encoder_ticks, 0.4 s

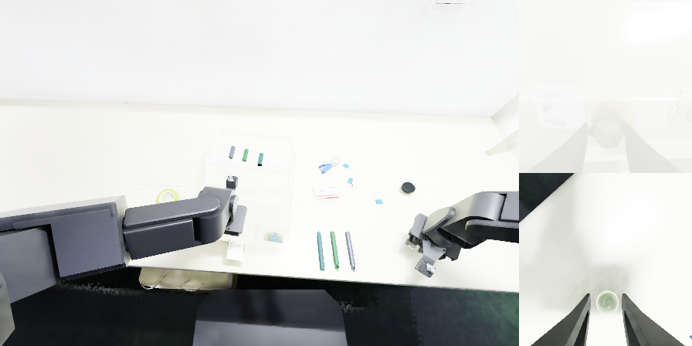R joints -52 57 112 -88 33 38 -2, 370 -379 18, 0 0 -100, 61 80 0, 31. L joints 34 -27 -84 96 63 61 -61, 412 118 42, 0 1 -100, -17 -99 -1, 37. Torso joints 25. Base. Camera 219 25 645, 52 1 -86, 0 -100 -1
1460,2697,3320,1043,2423,2483,2028,31,2431,1737,1087,3144,2765,2738,1357,37,25,0,0,2048

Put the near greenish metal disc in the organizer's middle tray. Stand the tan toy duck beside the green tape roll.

1459,2697,3320,1043,2424,2489,2026,8,2431,1737,1087,3144,2765,2738,1357,12,25,0,0,2048
